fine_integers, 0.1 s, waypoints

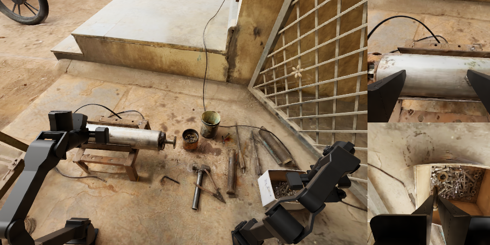R 163 -566 182, -4 -24 -97, 2 97 -24, 5. L 346 302 272, 75 -2 -66, -3 -100 0, 86. Camera -68 -68 863, 62 0 -78, 1 -100 1
16315,-56600,18201,-355,-30799,3823,480,34619,30212,27227,28459,-408,12946,8600

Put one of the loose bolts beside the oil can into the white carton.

16568,-56962,15947,-474,-30820,3803,0,34625,30186,27237,28451,-420,12952,8600
